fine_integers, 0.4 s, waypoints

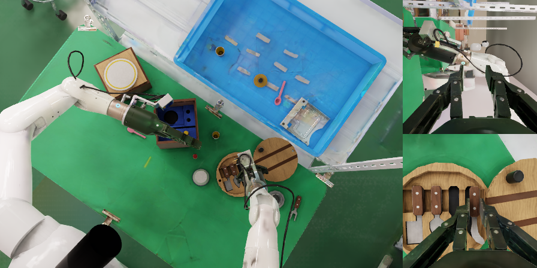R 534 -214 46, 33 23 -91, 81 -57 15, 15. L 453 -32 329, 23 -97 -1, 0 -1 100, 34. Camera 329 -141 1539, 13 10 -99, 60 -80 0
53396,-21363,4575,-26677,-14396,-6357,1549,45310,-3213,32864,15743,1839,1873,3371

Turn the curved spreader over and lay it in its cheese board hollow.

53241,-21279,3946,-26646,-14469,-6279,0,45307,-3212,32864,15762,1728,1936,3444
